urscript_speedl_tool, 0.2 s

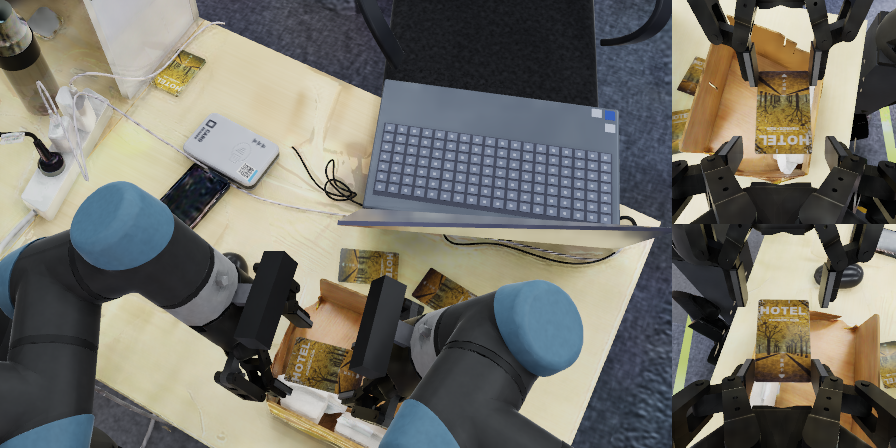R 25 809 242, -48 87 13, 26 0 97, 49. L -50 808 262, 48 87 -13, -26 0 -96, 72. Camera 984, 0 88 47, 100 0 0

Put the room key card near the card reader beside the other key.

speedl(in_tool([0.000, 0.000, 0.000, 0.00, 0.00, 0.00]), a=5) # right
rq_move(128) # right
speedl(in_tool([-0.007, -0.033, -0.110, -0.01, -0.01, 0.00]), a=5) # left
rq_move(134) # left
